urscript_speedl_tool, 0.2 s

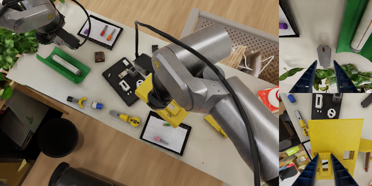R 71 596 160, -6 100 0, 66 4 75, 28. L -327 708 441, -17 96 21, -50 10 -86, 39. Camera 758, 0 96 29, 100 0 0

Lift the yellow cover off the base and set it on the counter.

speedl(in_tool([-0.275, 0.028, 0.009, -0.01, 0.06, -0.23]), a=5) # right
rq_move(255) # right
speedl(in_tool([0.000, 0.000, 0.000, 0.00, 0.00, 0.00]), a=5) # left
rq_move(160) # left
